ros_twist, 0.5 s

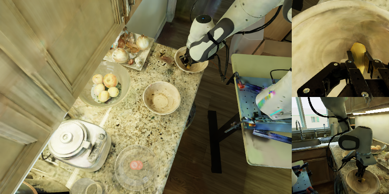R 415 -247 31, -1 0 -100, 94 34 -1, 23. Camera 622 471 961, 3 -45 -89, -100 -8 0

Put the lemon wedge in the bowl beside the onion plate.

twist: {linear: {x: 0.000, y: 0.000, z: -0.001}, angular: {x: 0.00, y: 0.00, z: 0.00}}
gripper: {position: 0.023}
